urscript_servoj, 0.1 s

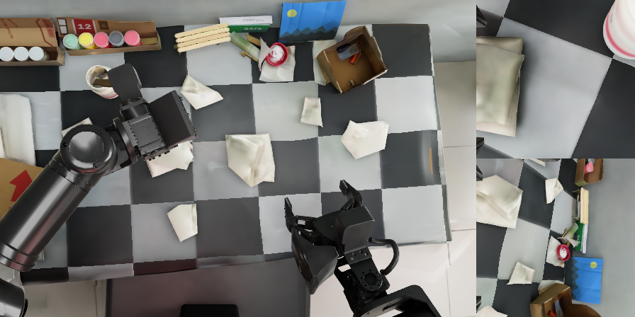R joints 61 -19 0 -140 -14 25 -4, 243 -214 143, 78 17 -61, 19 -98 -3, 105. L joints -24 22 -53 -78 117 29 78, 370 79 13, 0 0 -100, 31 -95 0, 105. Camera 301 -29 872, 1 -7 -100, -10 -99 7
servoj([1.0710, -0.3234, -0.0015, -2.4495, -0.2444, 0.4435, -0.0614]) # right
rq_move(0) # right
servoj([-0.4194, 0.3802, -0.9335, -1.3666, 2.0483, 0.5093, 1.3633]) # left
rq_move(0) # left

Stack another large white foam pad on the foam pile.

servoj([1.0467, -0.3207, 0.0100, -2.4445, -0.2448, 0.4691, -0.0676]) # right
servoj([-0.4209, 0.3910, -0.9296, -1.3823, 2.0599, 0.5136, 1.3732]) # left
